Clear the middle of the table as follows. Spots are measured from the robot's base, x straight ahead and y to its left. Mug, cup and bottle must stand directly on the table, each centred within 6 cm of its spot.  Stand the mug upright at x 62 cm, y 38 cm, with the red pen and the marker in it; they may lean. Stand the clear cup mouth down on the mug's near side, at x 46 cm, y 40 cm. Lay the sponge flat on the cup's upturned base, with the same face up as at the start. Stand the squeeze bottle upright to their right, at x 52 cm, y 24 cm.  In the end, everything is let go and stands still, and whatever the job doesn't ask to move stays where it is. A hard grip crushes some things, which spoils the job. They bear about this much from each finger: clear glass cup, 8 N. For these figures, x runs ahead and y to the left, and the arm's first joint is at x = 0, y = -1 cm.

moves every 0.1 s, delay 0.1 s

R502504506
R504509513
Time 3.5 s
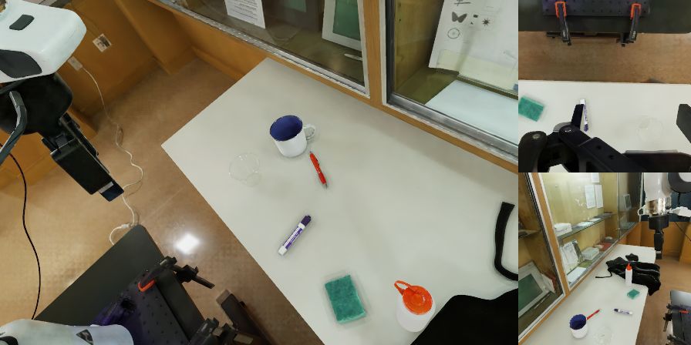C551 R421562303483598495434493575088e339488232

R511523533501498499460
R516536551501496499460
R519547566502493499460
R521554573502491499469
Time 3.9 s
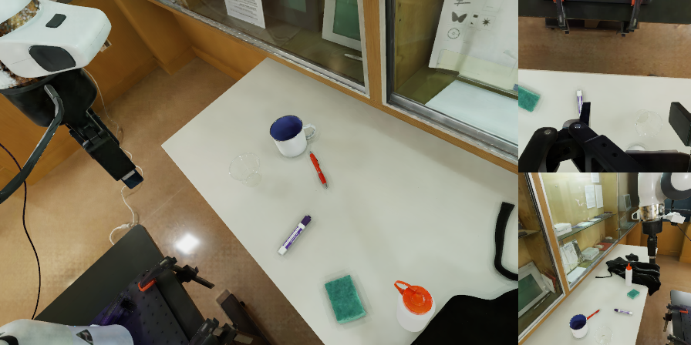C551 R425568311486599496432493573072e344486237

R523556577502489499478
R525555578502488499487
R527553579503487499500
R528553580503486499500
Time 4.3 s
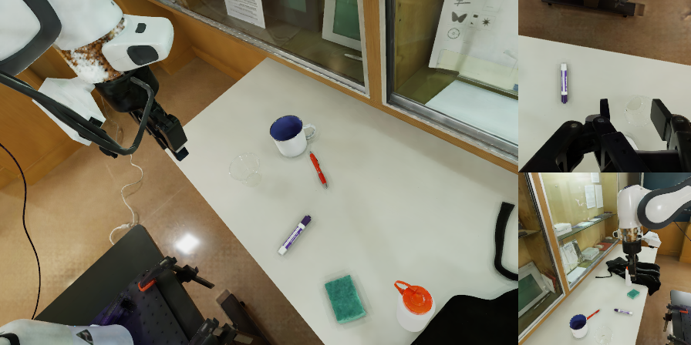C551 R430585332490599496424495565045e359482251

R529553581503485499500
R529553581502485499500
R530554581502485498500
R531555581502485497500
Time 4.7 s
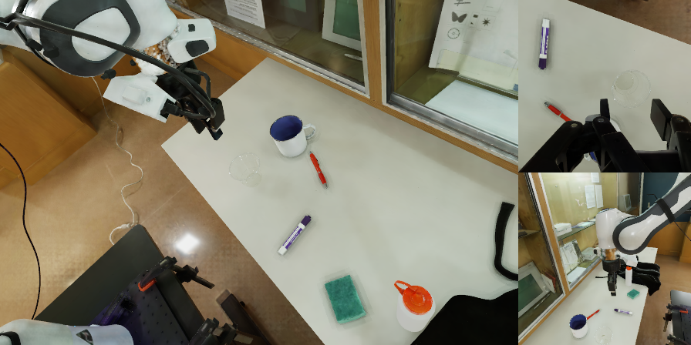C551 R437601354493600498416495554045e375485270

R533556581501485497500
R533556581501485496500
R534556581501485496500
R534557581501485496500
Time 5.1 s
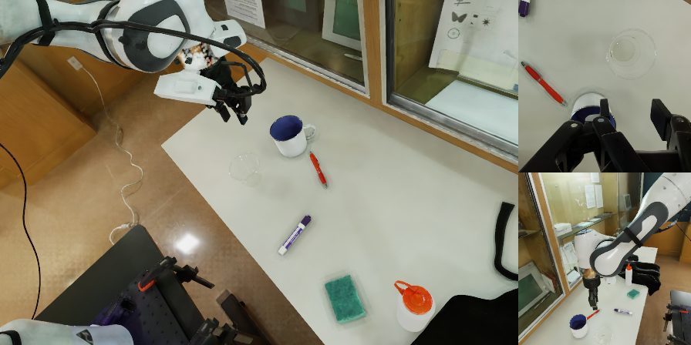C551 R443617376496600499409497542045e388495289

R530561570501488497500
R526564559501491497500
R520555539500494498500
R515543524500496498500
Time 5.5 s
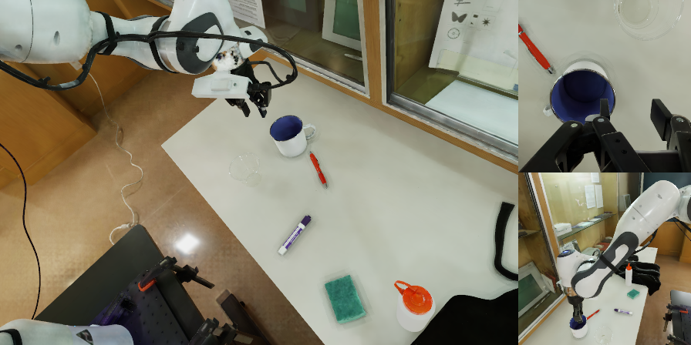C551 R449633393498600500406498533045e397509303

R512523514500497498500
R510508509500497498500
R508498507500497498500
R507496505500497498500
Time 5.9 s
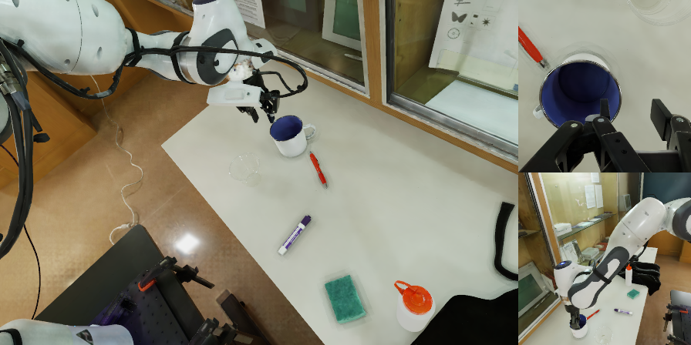C551 R451645398498600500405498532045e401518309

R505497503500497498500
R504498501
R503499500
R502500500
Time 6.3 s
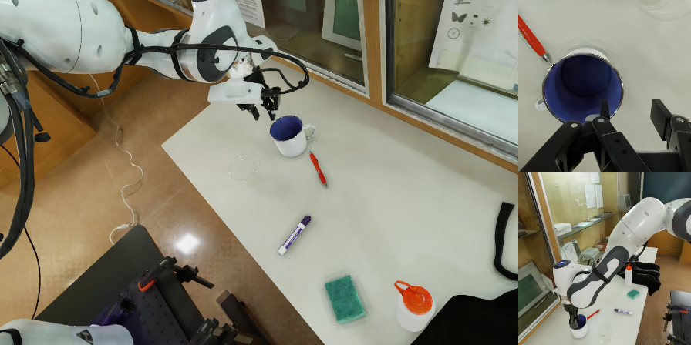C551 R452644399499600500405499530045e401518309

hold
hold
hold
hold
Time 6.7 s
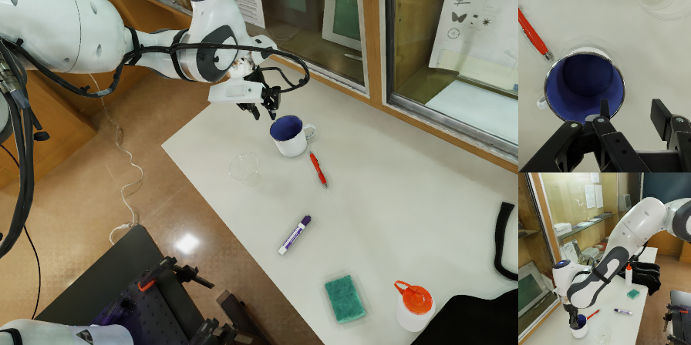C551 R452644399500600500404500529045e401518310

hold
R501510501
R501519501
R501533502
R502543503
R502541504
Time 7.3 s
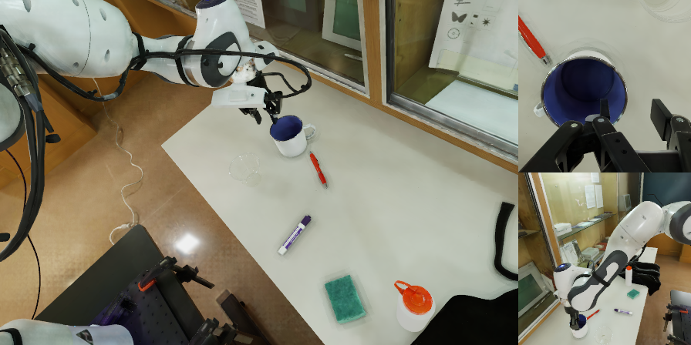C551 R452647399500600499404500529045e401520311

R502535504
R502522505
R503512505
R502504505
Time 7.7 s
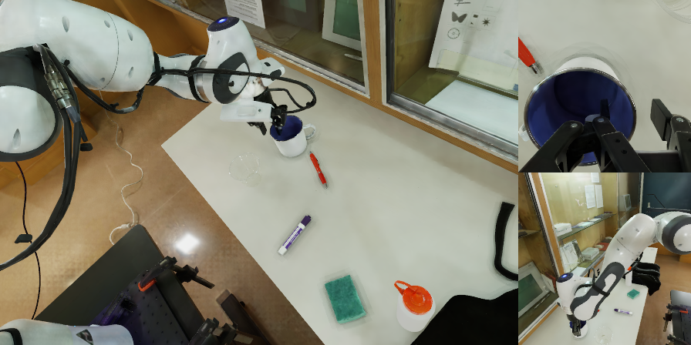C551 R452660399500600499404500529045e404527314

R502500504
R501499503
R501499502
R501499501501501500460
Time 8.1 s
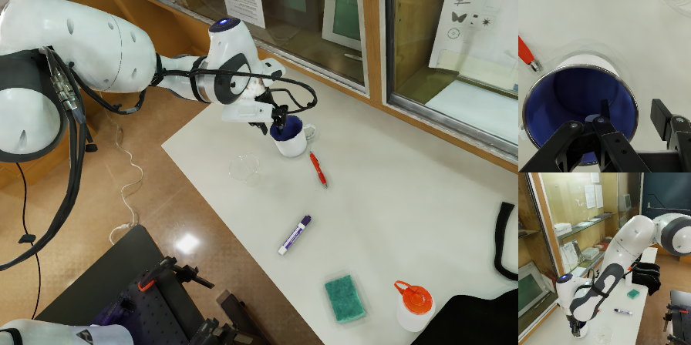C551 R452660399500600499404500529045e404528314

R501499501500501500460
R500499501500501500460
R500500500500501500466
R499500500500501500475
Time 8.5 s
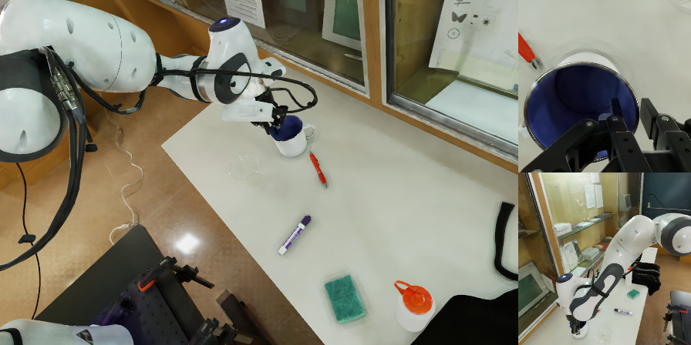C551 R453660400500600500404500529025e404528314

R499500500500501500484
R499495500500501500493
R499491500500501500493
R499480499500501500493
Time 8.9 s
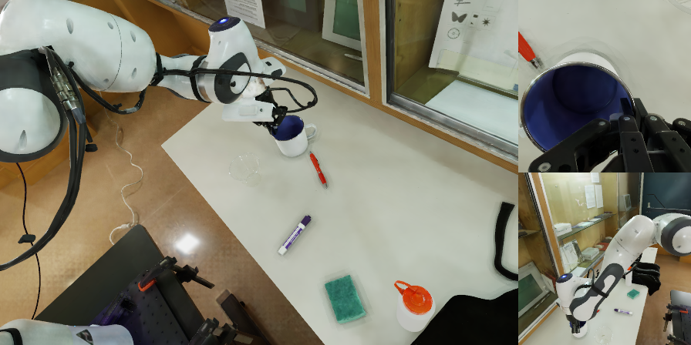C551 R453660400500600500404500529007e404528314

R498470498
R497469497
R495471495
R493478492498501502493
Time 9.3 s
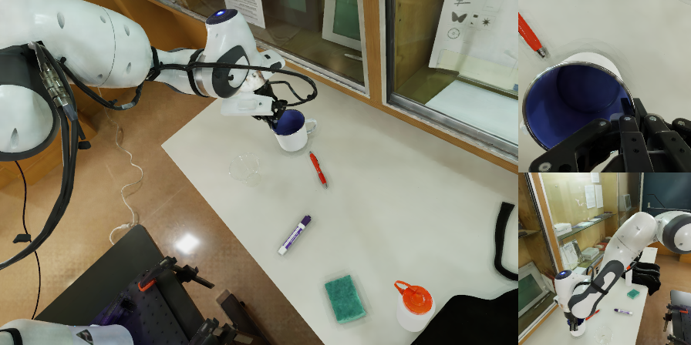C551 R455655402502600501404501529007e403527314

R492484491498501502493
R491489491498501502493
R491491490498501502493
R491491491498501502493
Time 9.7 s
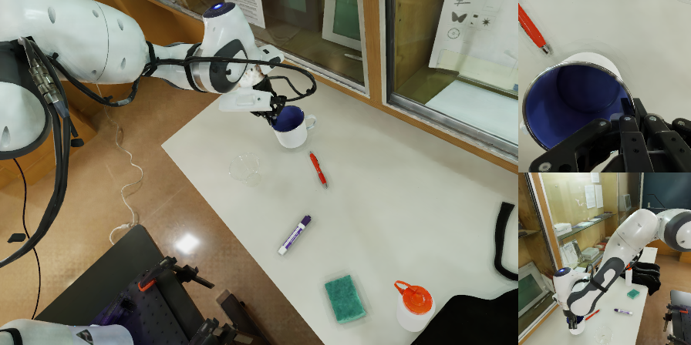C551 R455653402502600501404501529007e403525313

R492490491498501502493
R493490493
R494492495
R496496497
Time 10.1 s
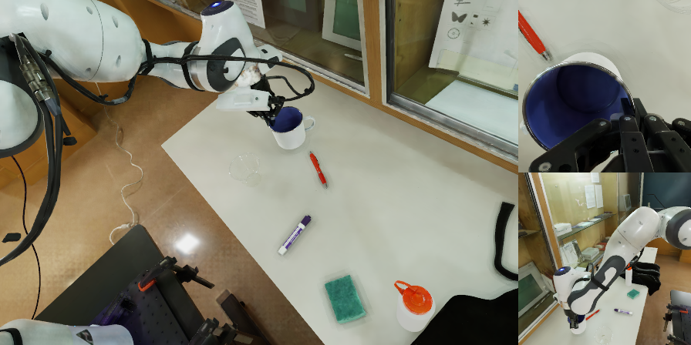C551 R454651400501600500404501529007e402523312

R498499499
hold
R500502501
R501502502
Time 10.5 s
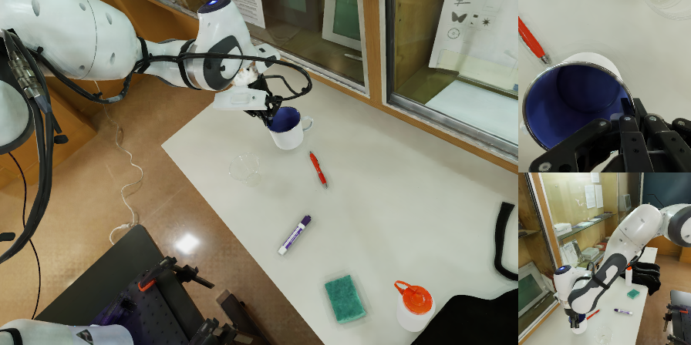C551 R453650399501600499404501529007e402522312

R501502502
R501502502
R501502502
R501502502
R501502502
R501502502
R497498505
R492494507
R472492517500493500493
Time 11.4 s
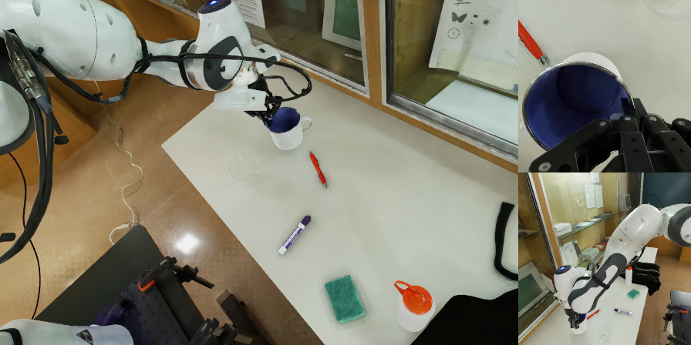C551 R452650400500600500405500530007e402522312

R454491527500488500493
R437492535500481499493
R428492537499476498493
R427493537499473497493
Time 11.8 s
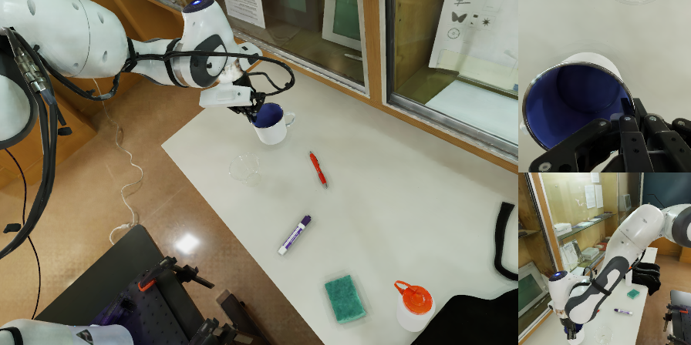C551 R440649406498600501403497523007e399522313

R429494536498472497493
R434496535498472497493
R438498536499473497493
R451510532499479497493
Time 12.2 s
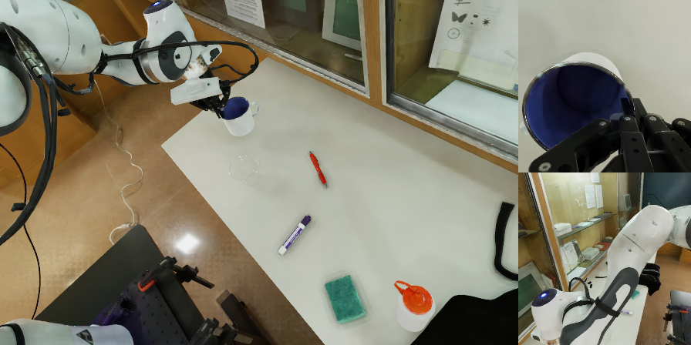C551 R411647419497600501400497495007e390522318

R462521528499484497493
R482530518499490497493
R497535512499493497493
R507530508500495497493
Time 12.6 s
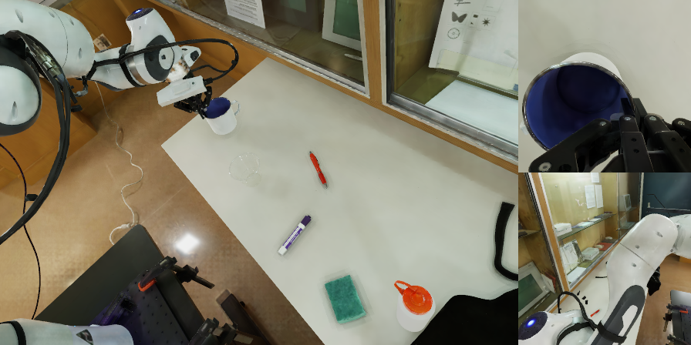C551 R397652426497600499402497482006e386527323

R511524507501496496493
R510516508502496496493
R509510509502496496493
R508506508502496496493
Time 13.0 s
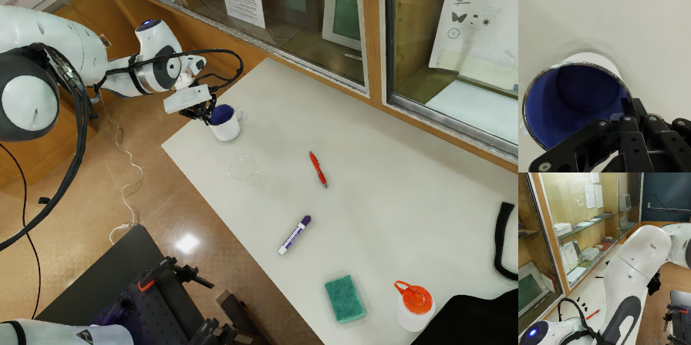C551 R397658425497600498402496481007e386531325

R508506507502496496493
R507506507502496496493
R507506506502496496493
R507506506502496497528
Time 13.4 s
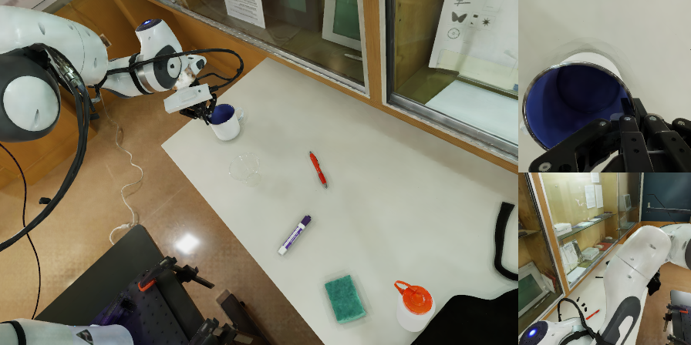C551 R397658426497600499402497481007e386532325

R506505505501497497528
R504504504500498498528
R502502503500499499519
R500500502500500499511
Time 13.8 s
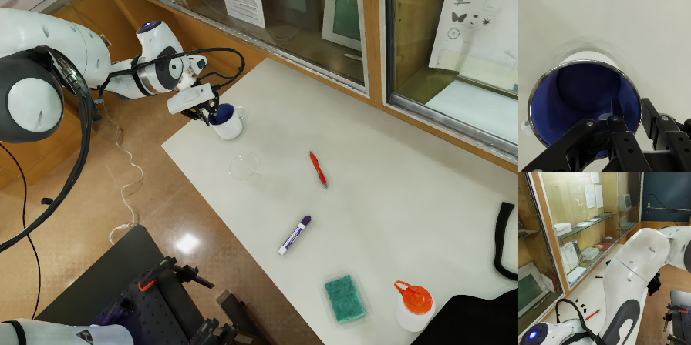C551 R399660427500600500402500478028e386533326

hold
hold
R500499498
R500499498
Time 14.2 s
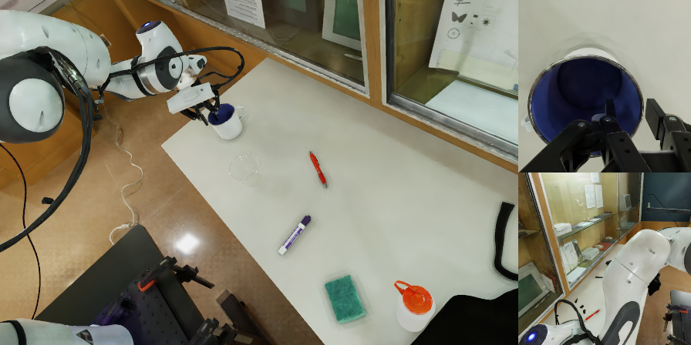C551 R399660428500600500403500478035e385534326

R500499498
R500499498
R500499498
R500499498
R499499498
R499499498
R499491498
R499484498
R501468489499499498500
R503454478497497496500
R506462460490489487540
R509474446484482479540
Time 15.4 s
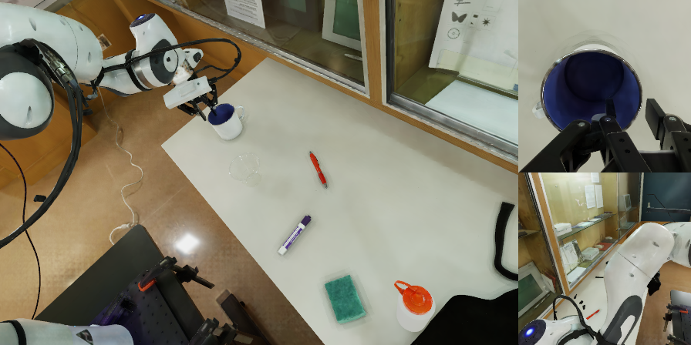C551 R400653427503600500403503476036e384529325

R509491439478477474540
R507502439475475472540
R507507441473475472534
R510508444471476473525
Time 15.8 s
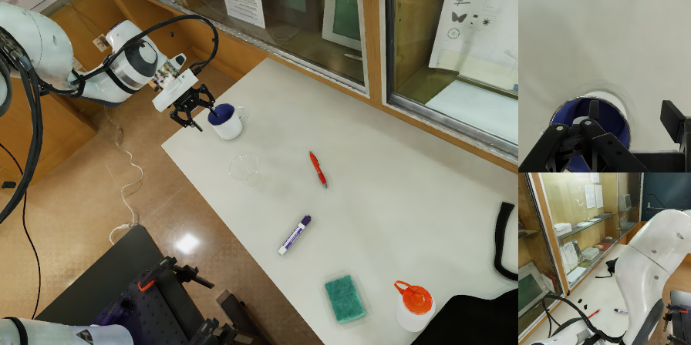C551 R404650412531594484415520451067e376523323

R512507445469478474517
R513508448467479475508
R514511451465480476500
R514514453462480477500
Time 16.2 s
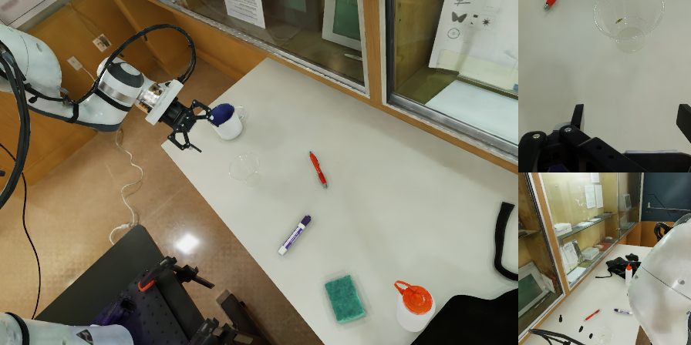C551 R407652397557576470433523430088e366524325

R519521458463483480500
R523527463465486482500
R523528476475492488500
R521526487484496494500
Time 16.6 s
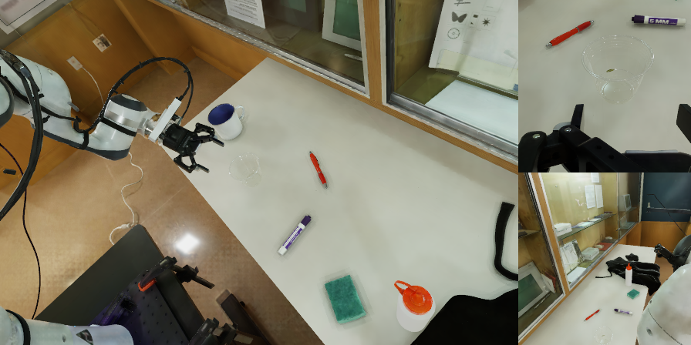C551 R411657382578547460451509413088e358534330

R513516497491498498500
R507506502495499500500
R501501504496500501500
R499499503496500501500
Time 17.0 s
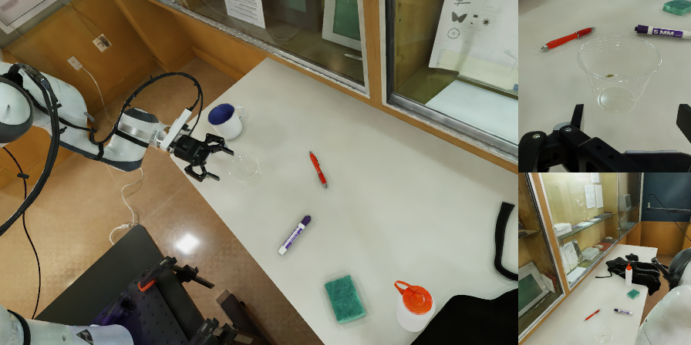C551 R417663378583538459454503411088e357543333

R498500501496500501500
R498501500496500501500
R498503499497500501500
R498504499
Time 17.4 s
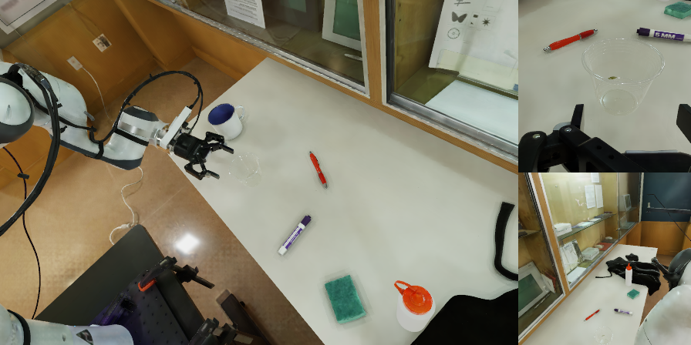C551 R417662379583537458455502411088e357543333

R498503499
R498502499
hold
hold
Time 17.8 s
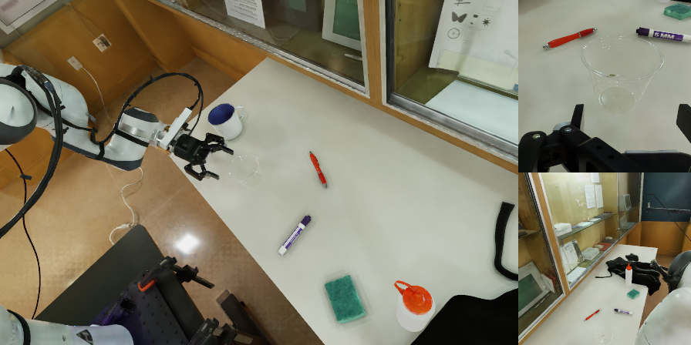C551 R417663379583537458455500411088e357544333

hold
hold
hold
hold
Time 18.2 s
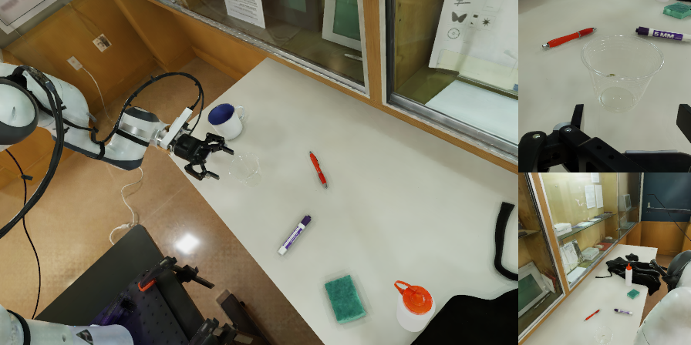C551 R417663379583537458455500411088e357544333

hold
R505502497
R511505495
R520509491
R528514488
R530516488
R530517489
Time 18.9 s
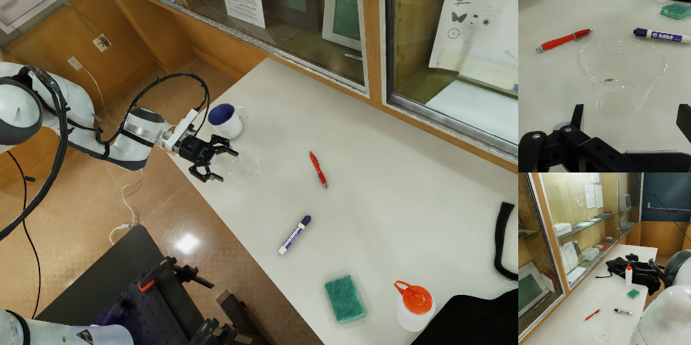C551 R421665376581537455452499412088e360545333

R526515490501497500500
R523513492502497500500
R520511493502497500500
R518510494502497500500
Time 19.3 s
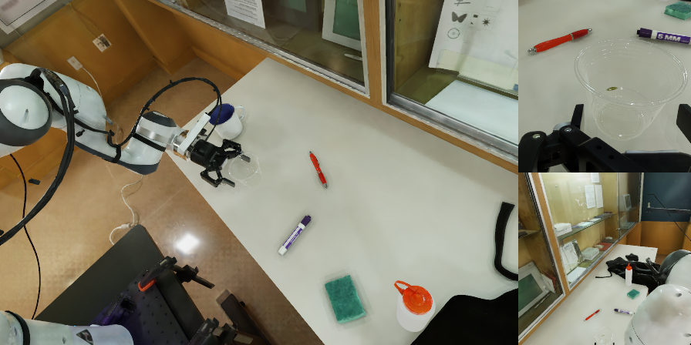C551 R429669373581537454452498412088e363547334

R514509496502497500500
R511507498503497500500
R508506500503497499500
R505504501503497499500
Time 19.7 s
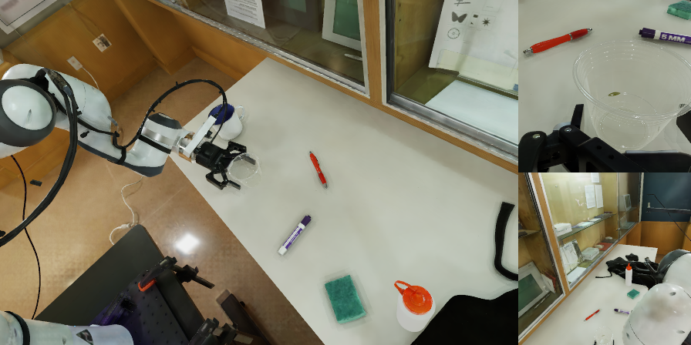C551 R432670371581537454452497413088e365547334

R504504501503497499500
R504504501503497499500
R504504501503497499500
R503503500502497499500
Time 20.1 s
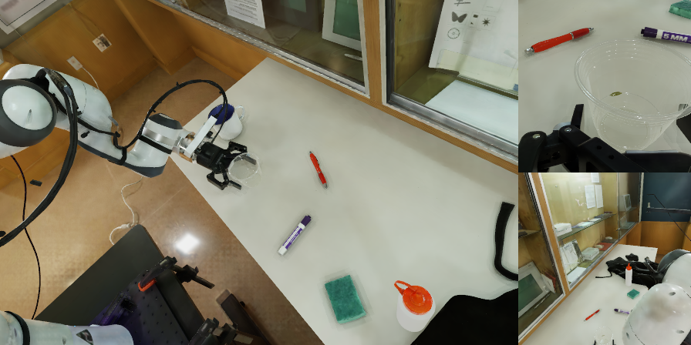C551 R432671371581537455453498412088e365547334

R502501500
hold
R499498501
R499498501
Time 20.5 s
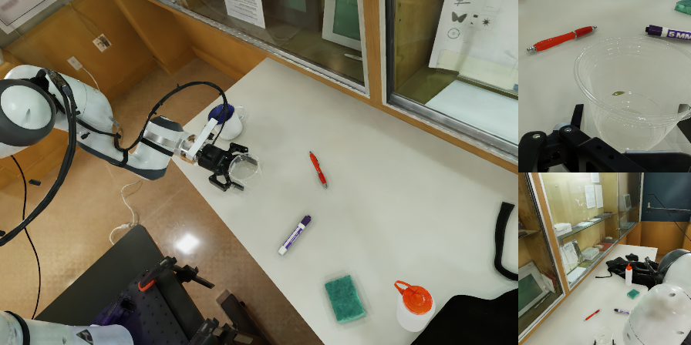C551 R433672371582537457454499411088e364547334

R499498500
hold
hold
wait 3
R500499500500501500488
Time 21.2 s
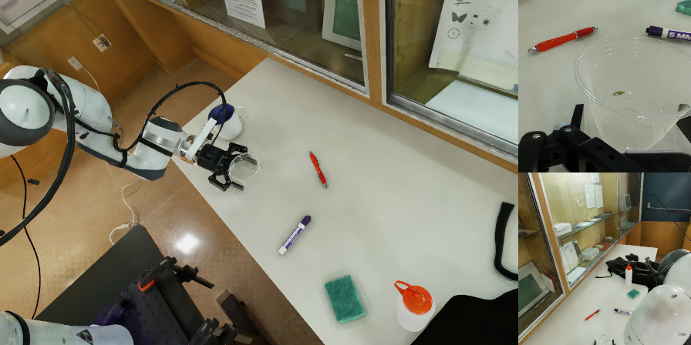C551 R433672371583537458455500411088e364547334

R500499500500501500488
R500499500500501500490
hold
hold
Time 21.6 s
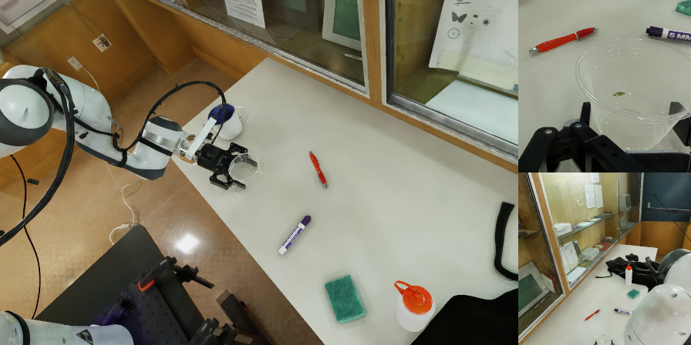C551 R433671372583537458455500411076e364547334

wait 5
R499443499
R499385499
R491389503503500499500
R482414505506499498500
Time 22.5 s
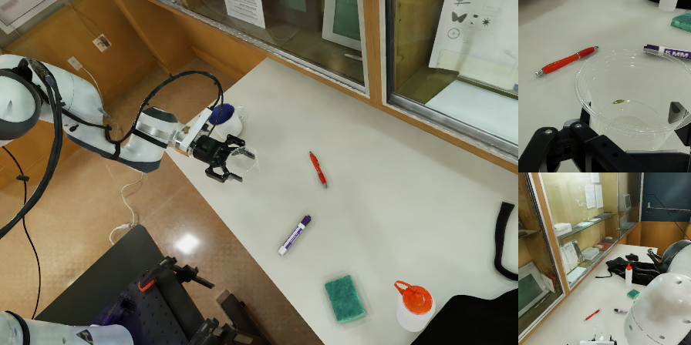C551 R434657373583536457453502412076e364539331

R470455506519500488500
R463486508530501478500
R461501512541502471500
R464503517546501468500
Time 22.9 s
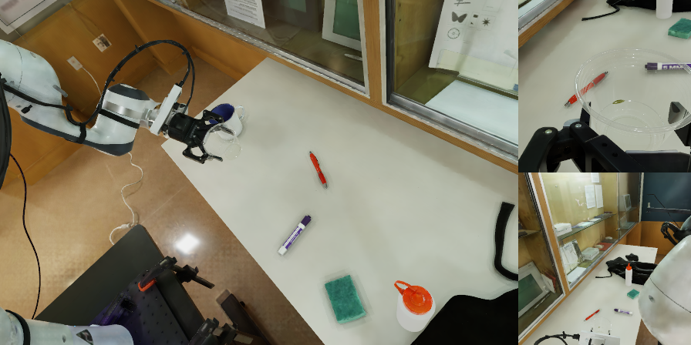C551 R428640377584538461451521415076e360524325

R469501521551500468500
R473499523553499470500
R474499524555497472500
R474498525556496474500
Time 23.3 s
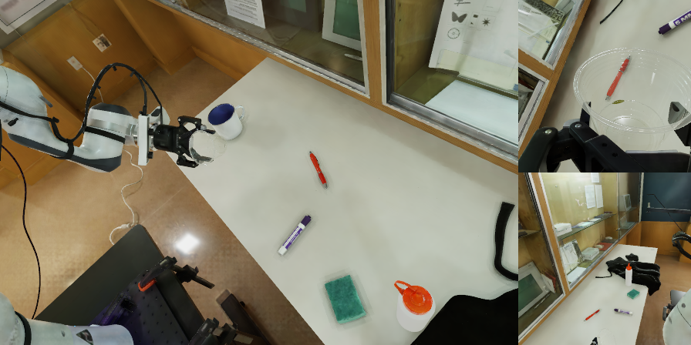C551 R415641382594527477465577447076e347527325

R473498525558494477500
R472498526559493478500
R471498527559491481500
R471499528559489483500
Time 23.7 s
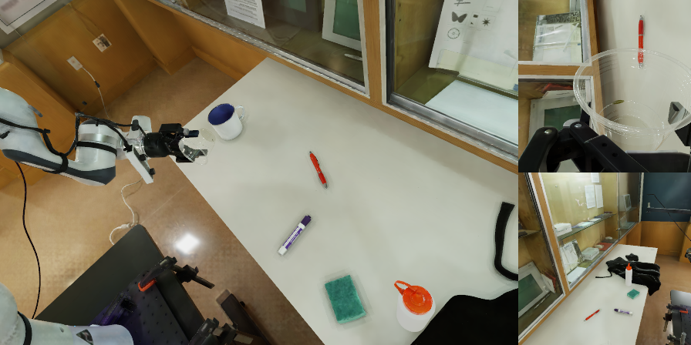C551 R407641387598517490483598494076e338531325

R470499530559487486500
R470499531559485487500
R469499531559483490500
R468499531559482492500
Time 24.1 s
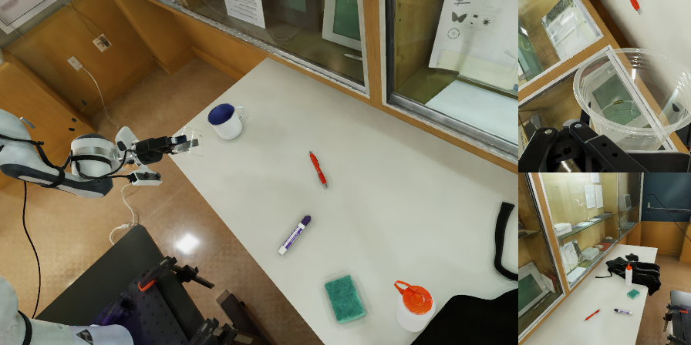C551 R396641393600504508492580559076e327537323

R467500531559480495500
R466501532559478497500
R466511532553478498500
R466521531547479499500
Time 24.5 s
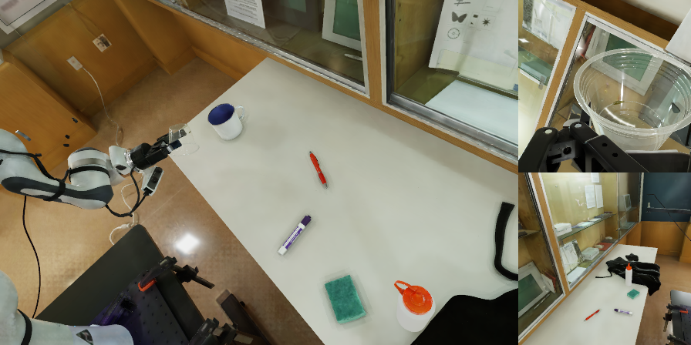C551 R387641400597492524480532593076e318545320

R475526525531485498500
R485527519517490497500
R492519515508494496500
R496510512504496496500e495526498
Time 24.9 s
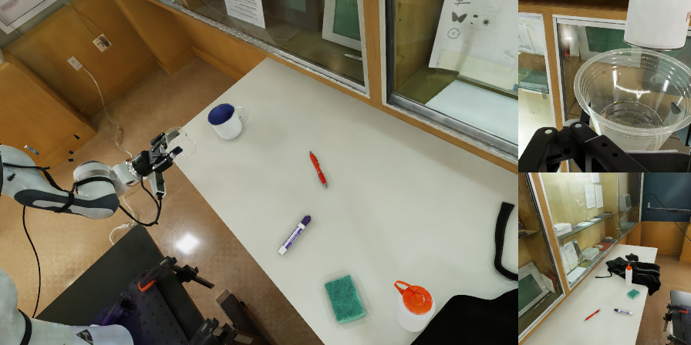C551 R380647404594485532468502595076e314555319

R497503511502497497500e495518498
R496500509501498497500
R495501506
R495503505
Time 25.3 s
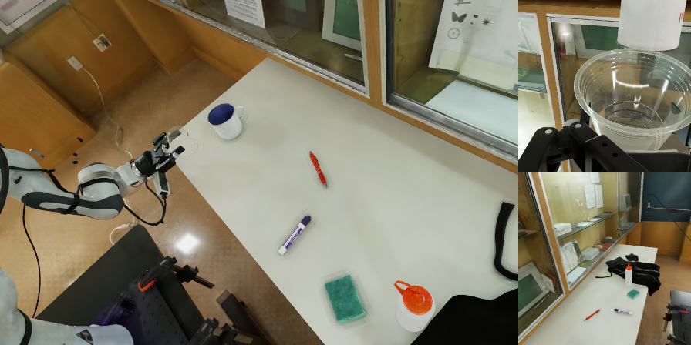C551 R380649406593482534466499594076e313559319

R497504503
R498504501
R500503501
hold
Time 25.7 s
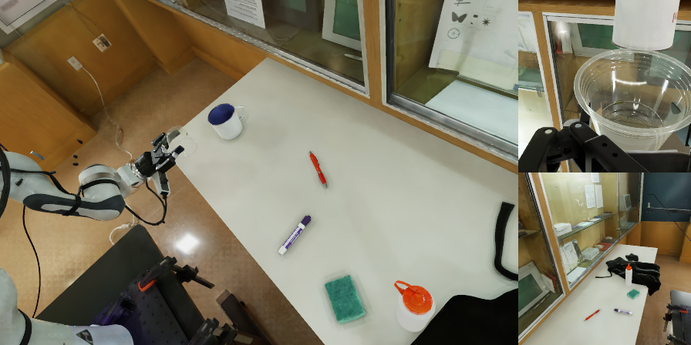C551 R379649406592481535464499593076e312561319

hold
hold
hold
hold
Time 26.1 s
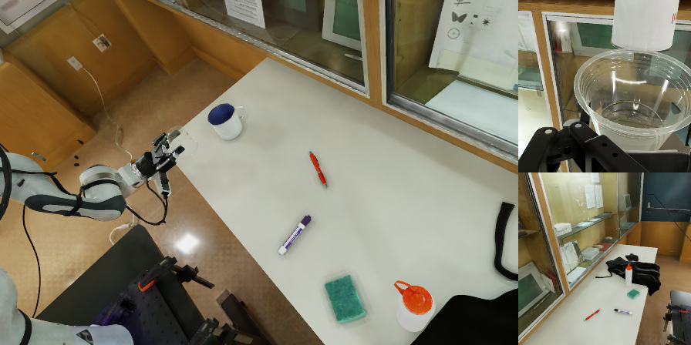C551 R379650407592480535465500593076e312562319

hold
hold
R500504499
R500508499
